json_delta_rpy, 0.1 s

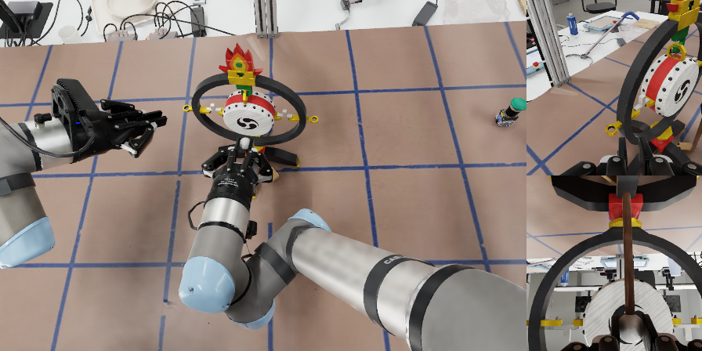R 513 38 212, 92 -12 -36, 13 99 0, 23. L 547 202 267, 55 -65 -52, -78 -63 -4, 15. Camera 188 -38 806, 40 6 -92, 0 -100 -7

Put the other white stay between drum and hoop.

{"right": {"grip": 0.00}, "left": {"rotation": {"roll": 0.1, "pitch": -0.1, "yaw": 0.0}, "grip": 0.18}}
